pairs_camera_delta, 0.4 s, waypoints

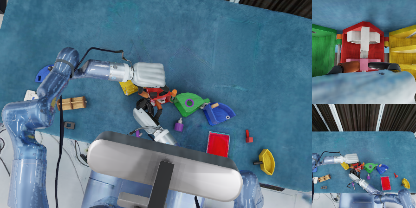R -10 -15 1039, 35 -74 57, -92 -37 10, 14, tips 4 103 105, -8 118 132, -13 79 74, -29 85 66, -47 88 59. L -9 -31 966, 7 65 75, 100 -9 -1, 36, tips -1 99 117, 14 133 135, 23 76 92, 36 81 76, 55 87 71. Camera 1103, 0 -18 -98

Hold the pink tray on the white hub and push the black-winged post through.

R: rotation rx=+0.0 ry=+0.0 rz=+0.1 grip=-14 thumb thumb_x=+0 thumb_y=+0 thumb_z=+0 index index_x=+0 index_y=-1 index_z=+0 little little_x=+0 little_y=+0 little_z=+0 | L: position x=+0 y=+1 z=+0 rotation rx=+2.8 ry=-0.5 rz=-0.1 grip=+7 thumb thumb_x=+0 thumb_y=+1 thumb_z=-1 middle middle_x=+0 middle_y=+0 middle_z=+0
